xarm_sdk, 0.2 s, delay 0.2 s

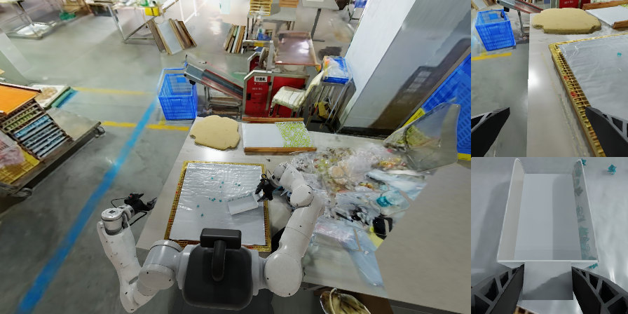R 459 -166 119, -24 52 -82, 93 35 -6, 42. L 356 462 220, 79 -19 -58, -23 -97 0, 80. Camera -109 -45 1216, 63 3 -78, 7 -100 2
right.set_servo_cartesian([459.1, -166.4, 118.8, -176.0, -34.8, 108.3])
right.set_gripper_position(451)
left.set_servo_cartesian([355.9, 462.4, 220.3, -179.6, -54.6, -13.7])
left.set_gripper_position(850)

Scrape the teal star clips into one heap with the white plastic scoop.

right.set_servo_cartesian([452.0, -172.2, 140.6, -177.9, -34.6, 96.0])
right.set_gripper_position(0)
left.set_servo_cartesian([355.8, 462.5, 220.0, -179.6, -54.6, -13.7])
